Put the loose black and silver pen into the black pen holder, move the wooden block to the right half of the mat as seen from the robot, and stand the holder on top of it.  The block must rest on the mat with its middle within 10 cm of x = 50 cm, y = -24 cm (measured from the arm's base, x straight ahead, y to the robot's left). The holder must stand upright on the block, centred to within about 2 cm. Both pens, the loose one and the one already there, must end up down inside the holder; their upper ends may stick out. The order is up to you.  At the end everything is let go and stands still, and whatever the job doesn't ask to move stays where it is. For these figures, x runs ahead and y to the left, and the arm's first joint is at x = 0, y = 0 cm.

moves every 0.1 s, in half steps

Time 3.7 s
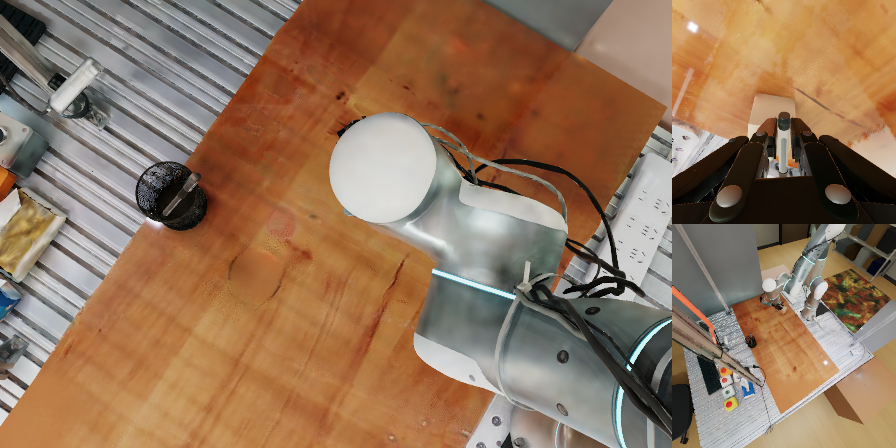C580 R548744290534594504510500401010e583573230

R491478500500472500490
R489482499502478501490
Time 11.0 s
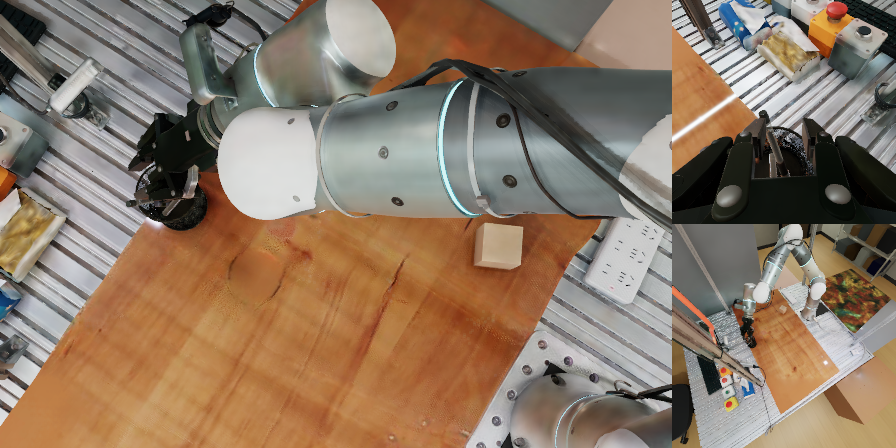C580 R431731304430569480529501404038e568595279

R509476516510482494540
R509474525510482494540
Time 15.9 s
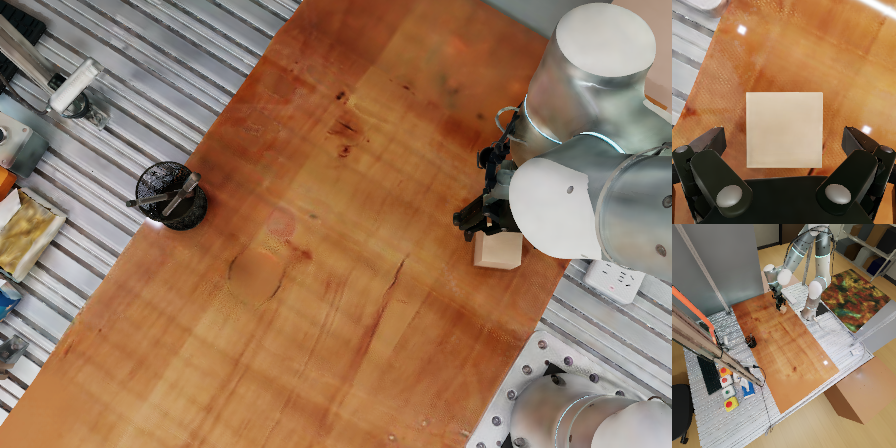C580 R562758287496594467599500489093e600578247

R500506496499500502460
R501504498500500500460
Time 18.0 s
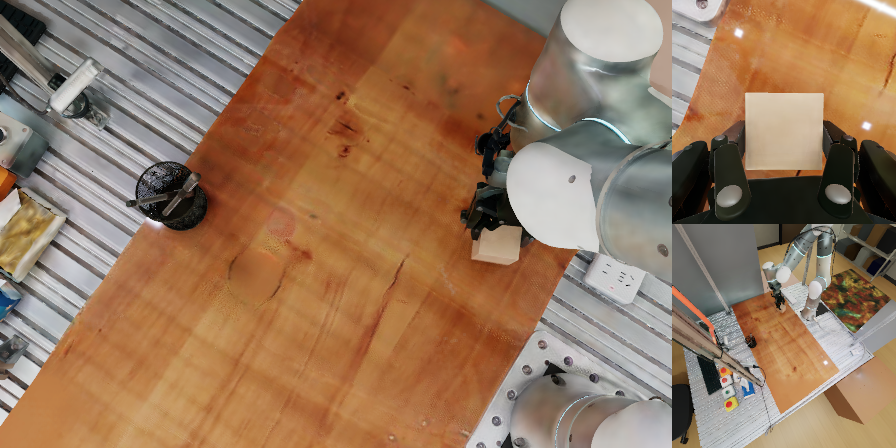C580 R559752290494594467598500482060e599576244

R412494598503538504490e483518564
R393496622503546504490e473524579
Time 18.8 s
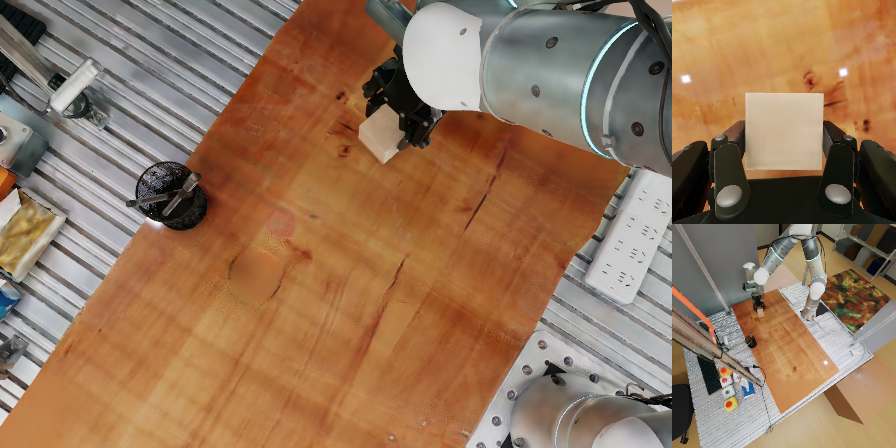C580 R517752331474594477567500425060e582587270

R452508554500516500490e464518528
R481506526503506499490e483510514
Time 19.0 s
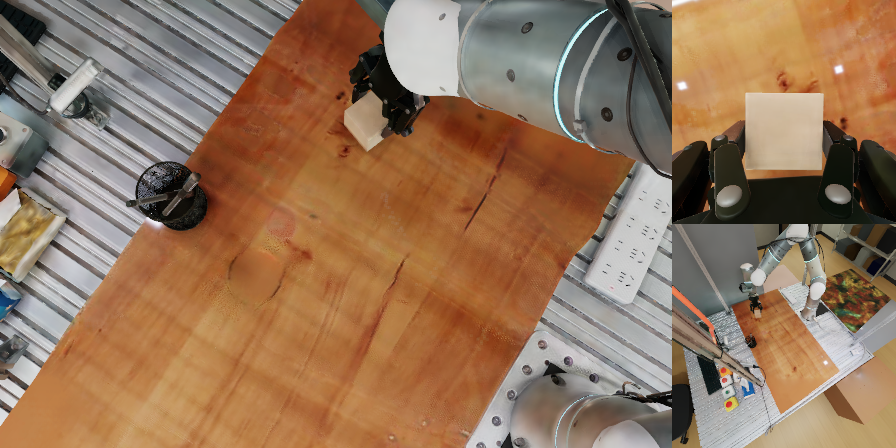C580 R513752336473594479563501422060e579588272

R497504510
R503504499
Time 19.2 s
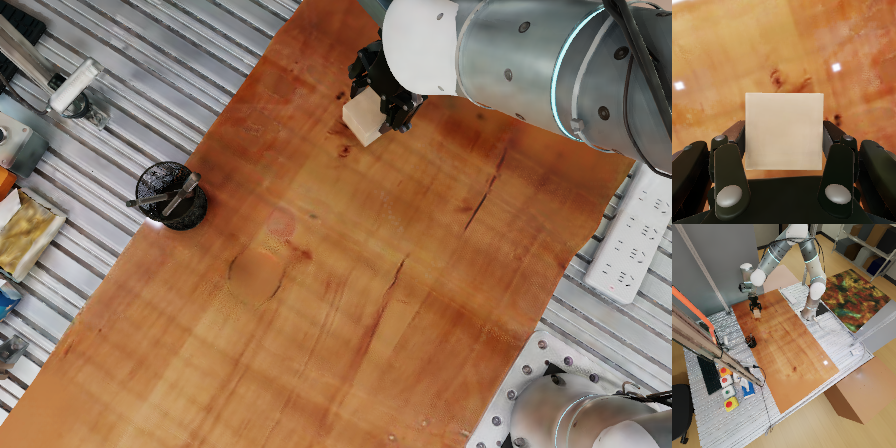C580 R513752337473594480563501422060e579588272

R504504497
R504502497
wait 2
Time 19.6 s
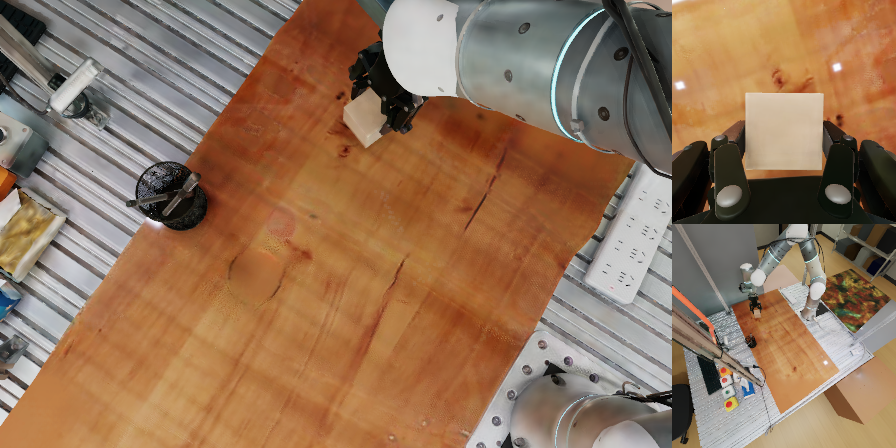C580 R513752336473594479563501422060e579588272

hold
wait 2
R500512500
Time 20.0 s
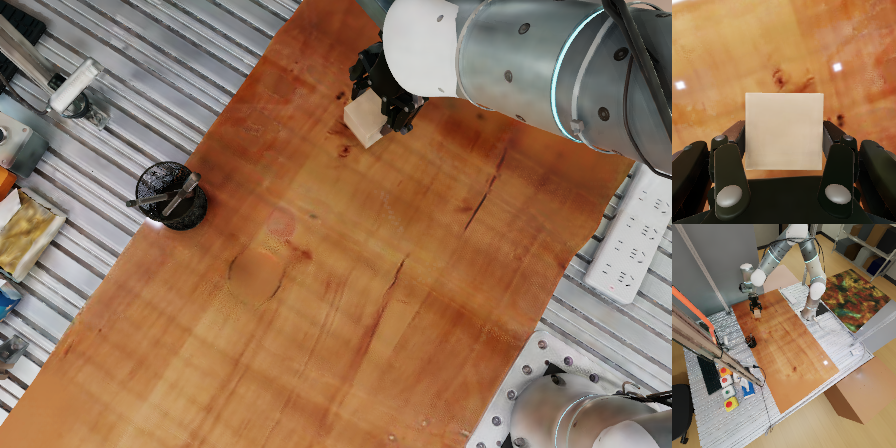C580 R513752337473594480563501422060e579588273

R500524500
R499526497
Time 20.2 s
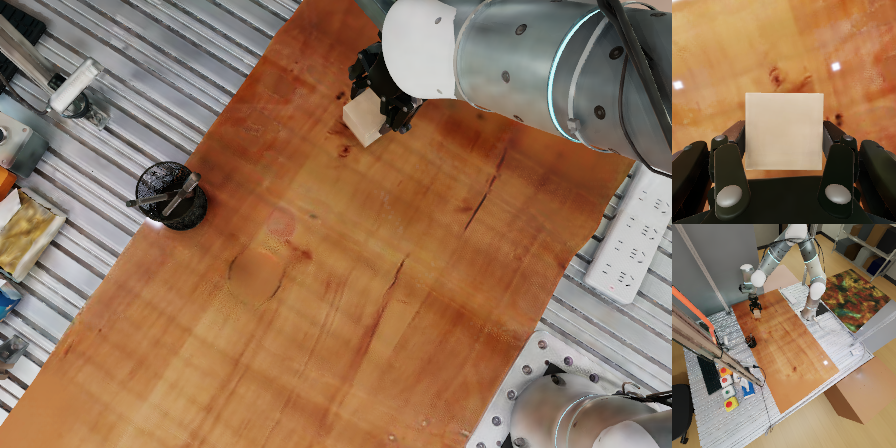C580 R513754337473594480562501422060e579589274

R501522494
R501518498
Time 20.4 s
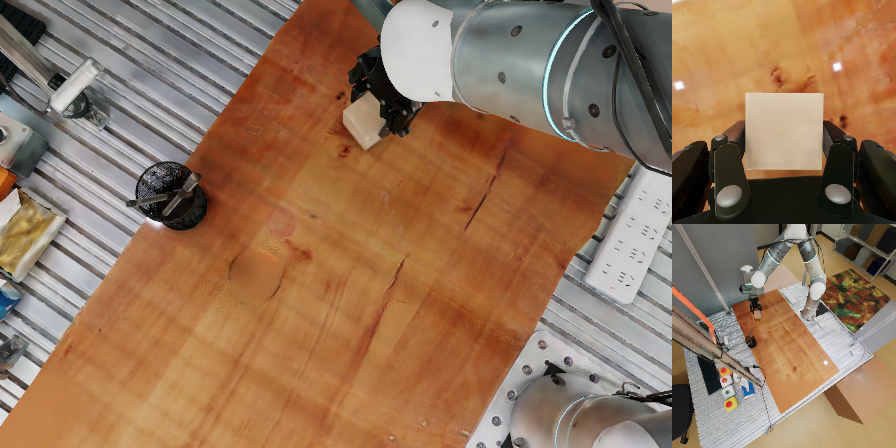C580 R513756337473594480562501422060e578590275

R501512498
R501510498
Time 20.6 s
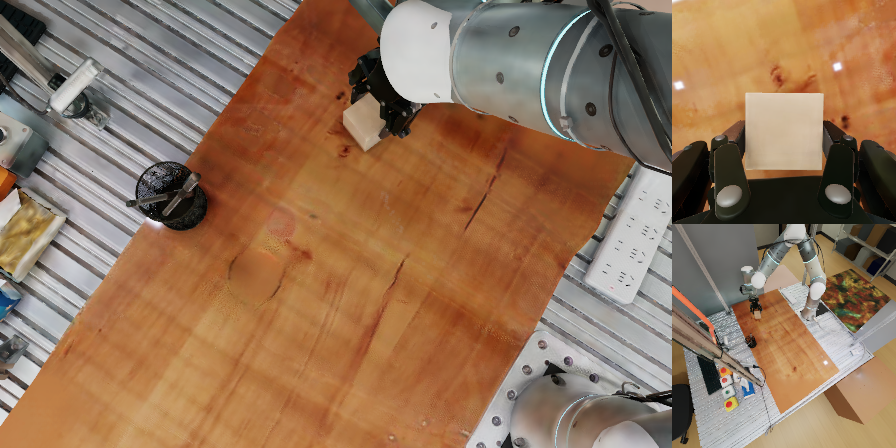C580 R513757336473594480562501422060e578590275

R500506500498500499517
R500502500498500499517
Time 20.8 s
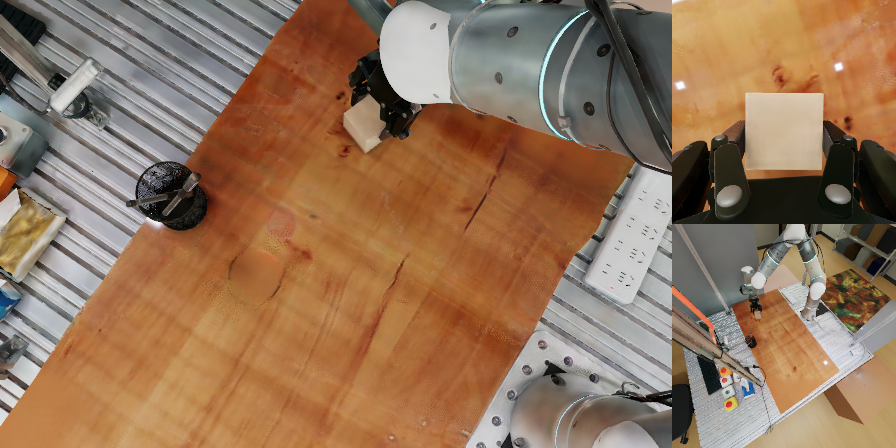C580 R513758336474594479563500422061e578591276

R501500503500500500517
R500500504502500501514
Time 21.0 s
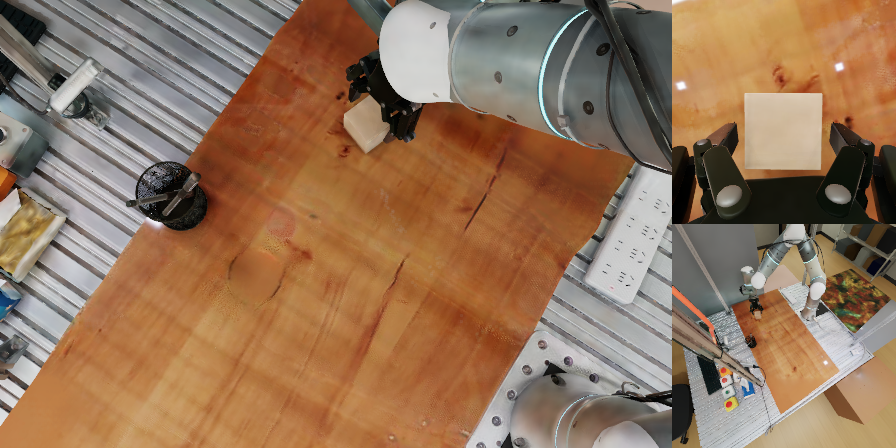C580 R513758336473594479563500422077e578591276

R501488503
R501476498
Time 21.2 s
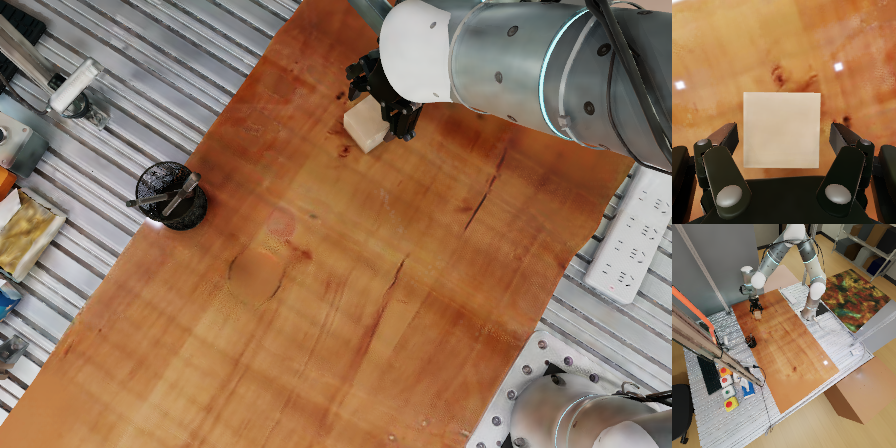C580 R513757336474594479563500422076e578590275

R499468502
R498464504
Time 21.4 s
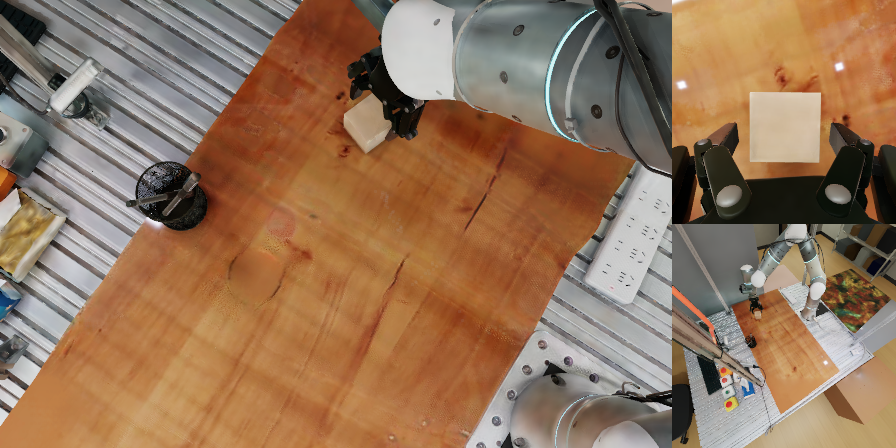C580 R514754336474594479563500422076e579589273

R496464503
R495462504
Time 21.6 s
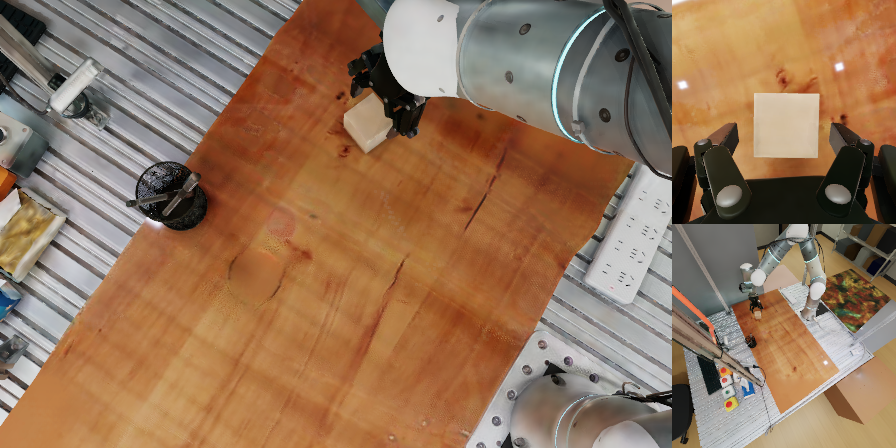C580 R514751336474594479563500422076e579588271

R494462506
R494462506
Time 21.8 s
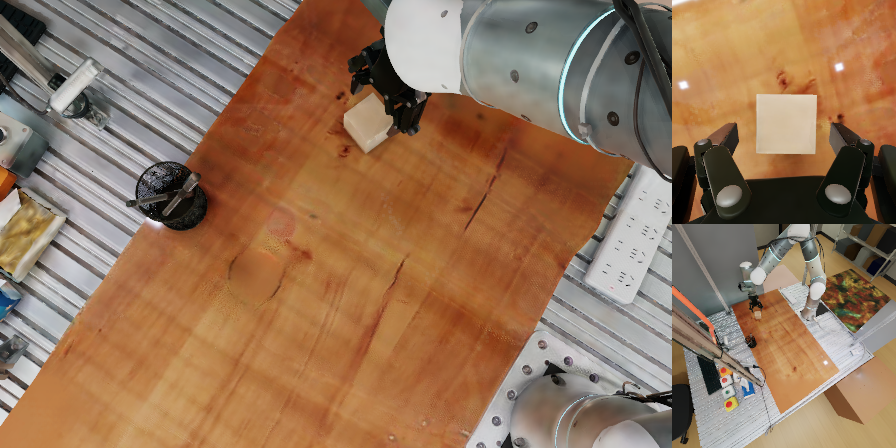C580 R514748336474594479563500422076e580587270

R494474506
R495486504
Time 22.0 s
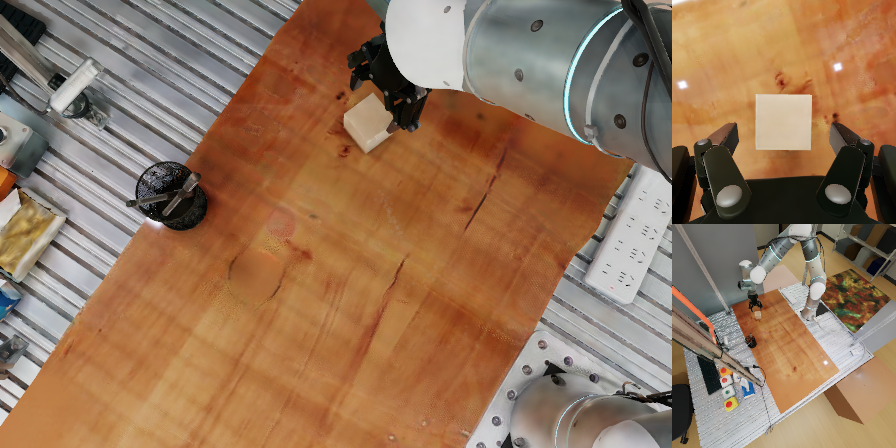C580 R513746336474594479563500422076e580586269

R497496501
hold
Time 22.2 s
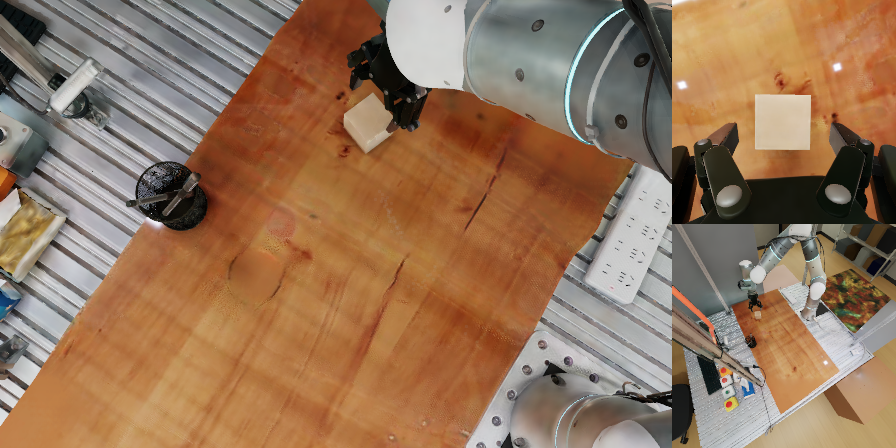C580 R513746336474594479563501422076e580586268

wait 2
R494498499e497500501
R481496494499500497500e488500500
R461494488499502493500e476500498
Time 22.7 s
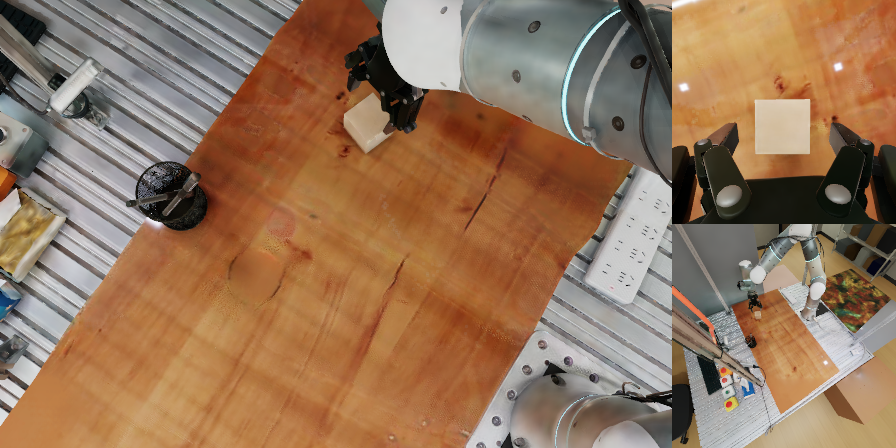C580 R511746335474594479561499421076e579586268

R439490483501502489500e461500492
R419486474503500486500e449498488
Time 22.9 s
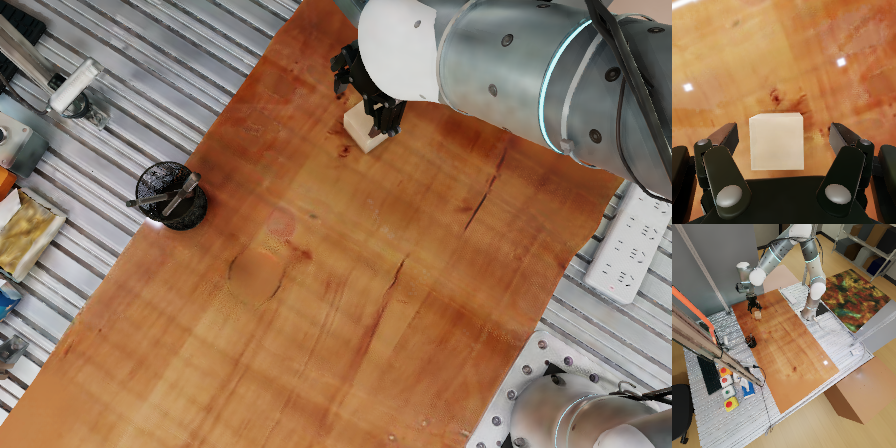C580 R505745334478595480559496419076e576586267

R403482465504500484500e442498485
R389478458506500485500e436498479
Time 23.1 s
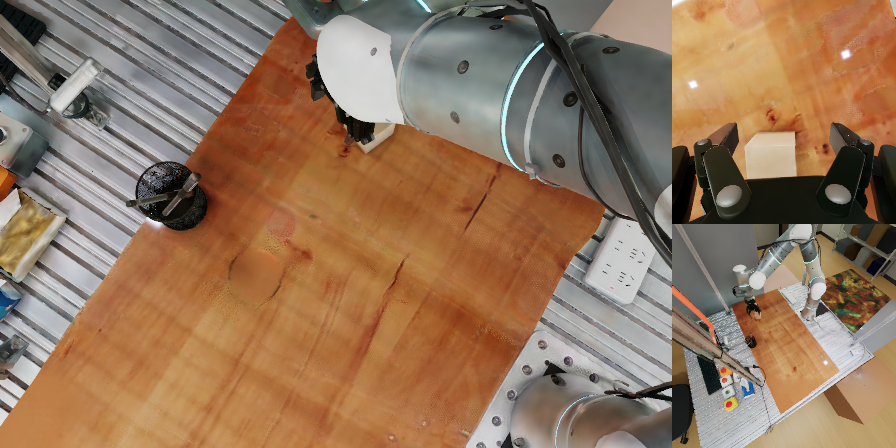C580 R496743330483597481557493418076e570586266

R380476448509500484500e433498473
R375472441511502483500e432498465
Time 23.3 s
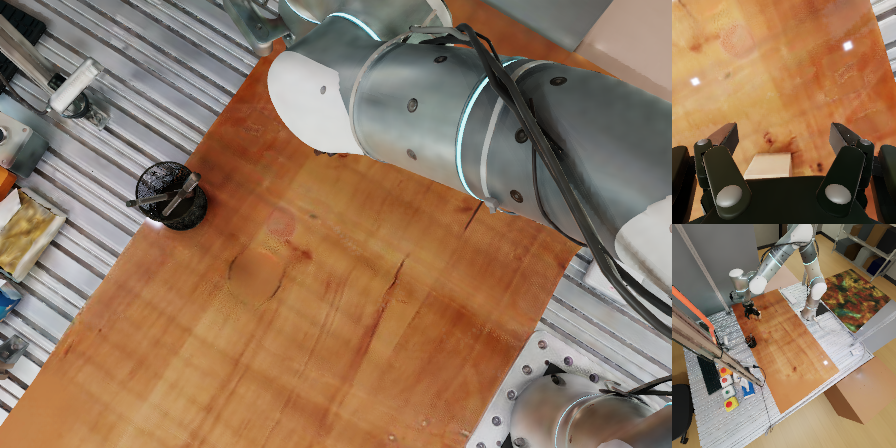C580 R485741325489598484554492416076e564585263

R369470431512502486500e433498459
R371466423513502489500e438498455
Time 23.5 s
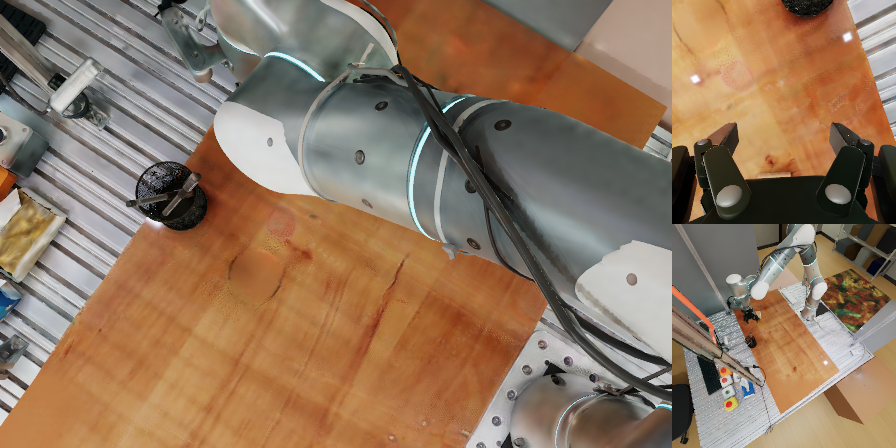C580 R473738318494599488551493414076e558585259

R378466420515502490500e443498453
R385466419515502492500e449498452
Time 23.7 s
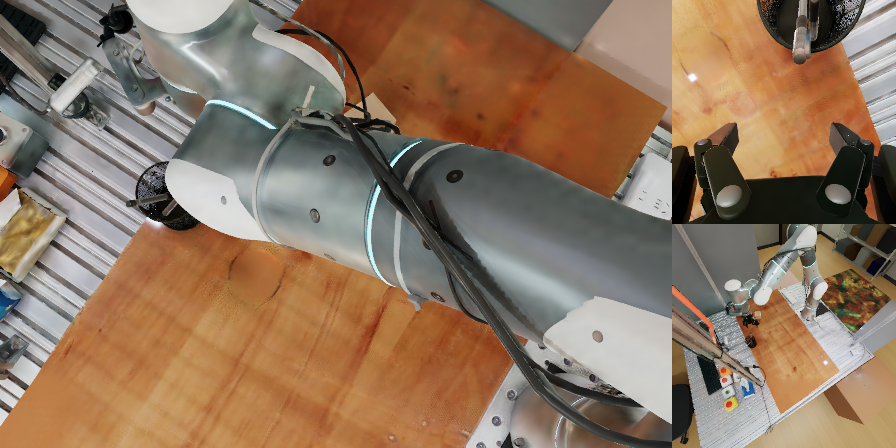C580 R462735311497600493548495412076e553585255

R394468419515502497500e457498454
R409470425513502498500e465498456
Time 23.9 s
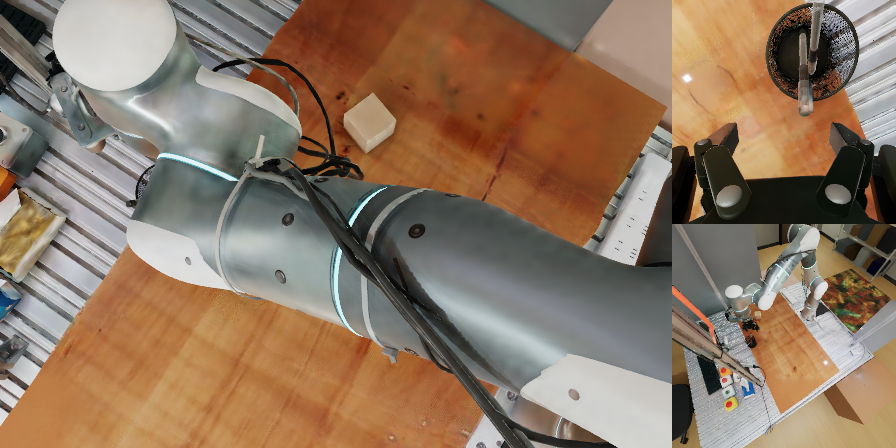C580 R453732303498600497546498411076e549585251

R426474435511500497500e473498462
R443478453510500499500e480500471
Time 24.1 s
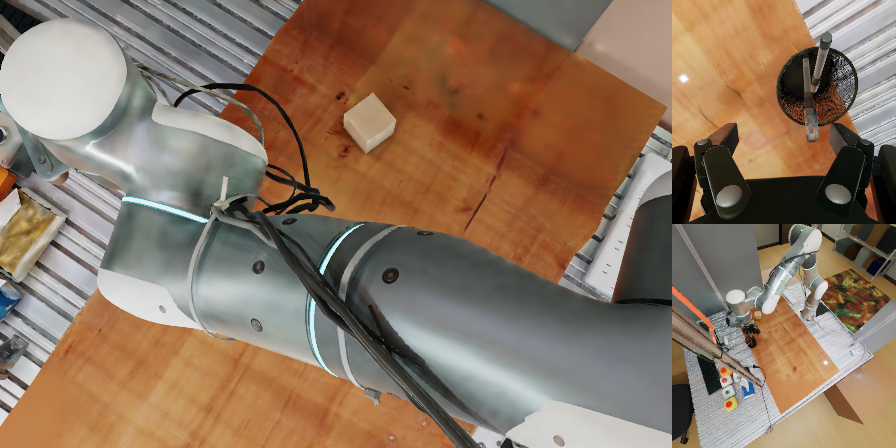C580 R446730297499600501545501411076e547585248

R465486472506500501500e489498483
R487494491e496498491
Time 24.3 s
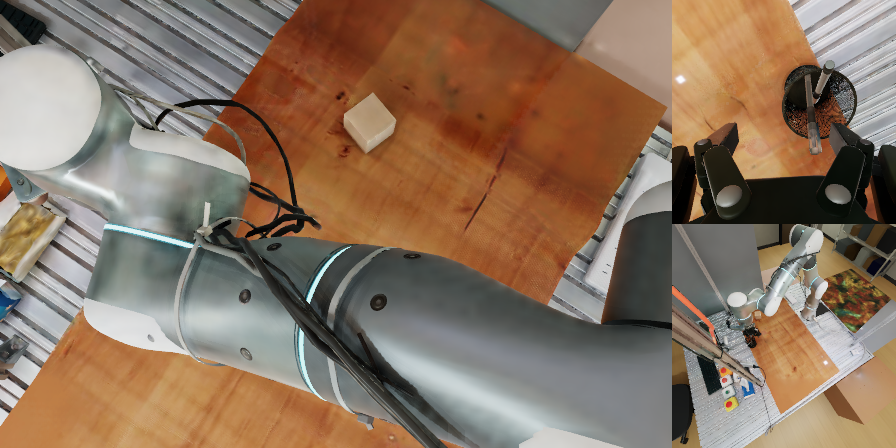C580 R443729294499600502545502411076e546585246

R498498504
R502500505
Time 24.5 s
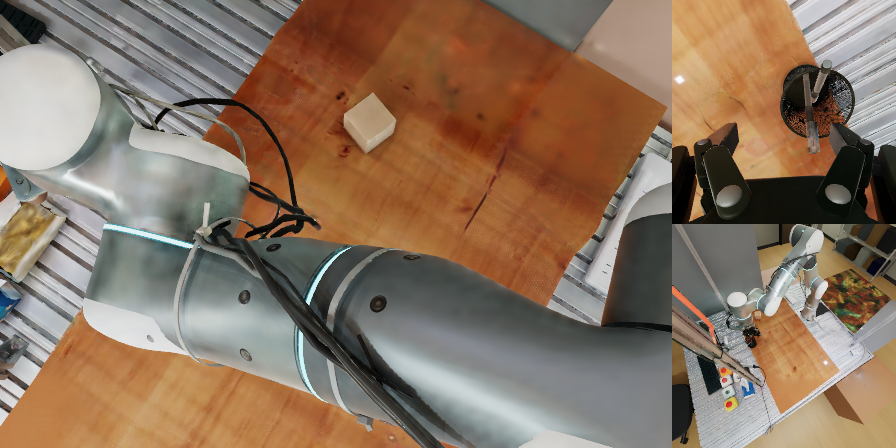C580 R443728294499600503545503411076e546585246

hold
hold
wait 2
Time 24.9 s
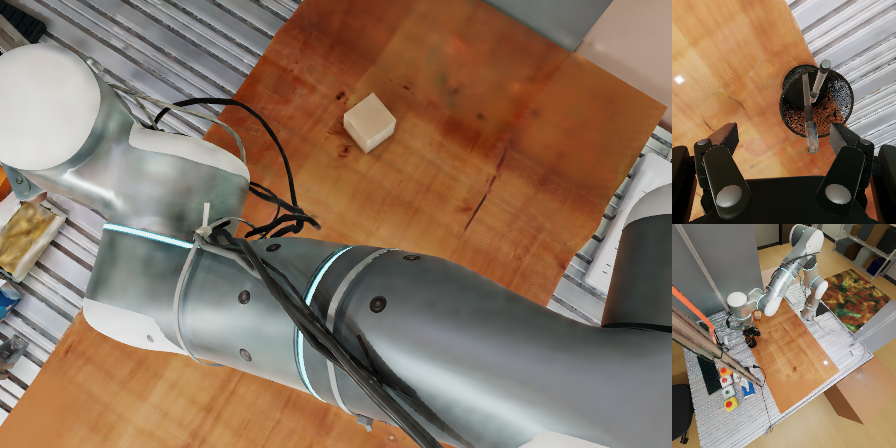C580 R443728295499600503545503411076e546585246

R500512500500500500460
R500524500500500500460
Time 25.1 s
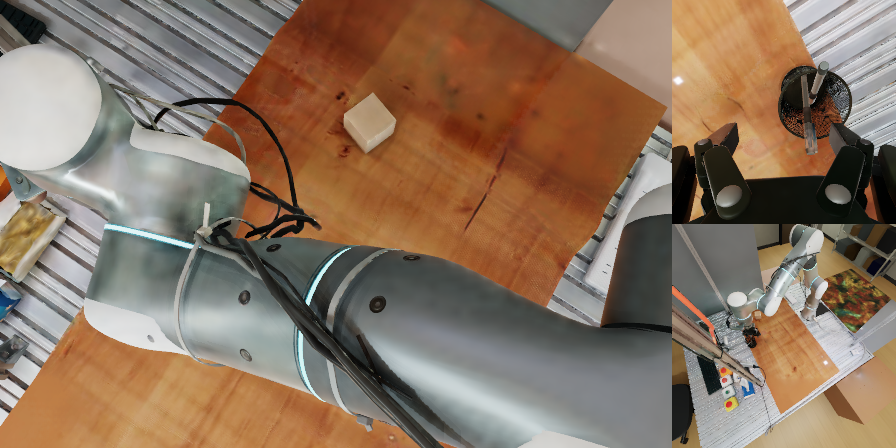C580 R442729295498600503545504411067e545585246

R503534499501500498460
R507540499499500497472
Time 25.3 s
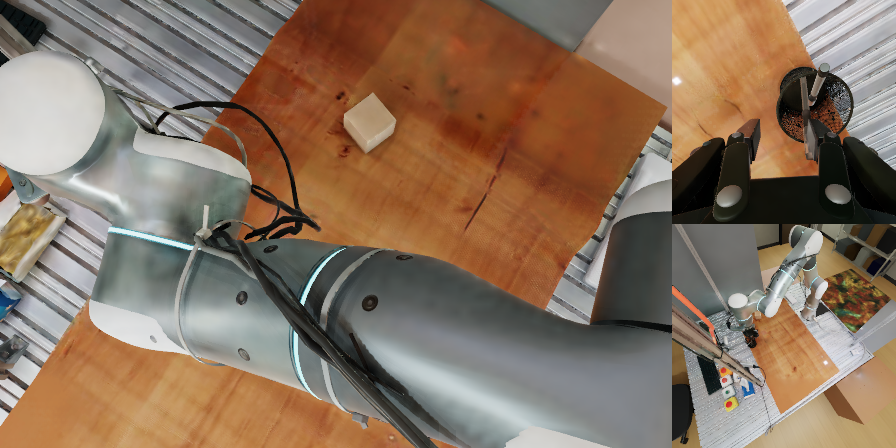C580 R442731295498600503545504411038e544585246

R506540497499498497490
R505532498498500499495
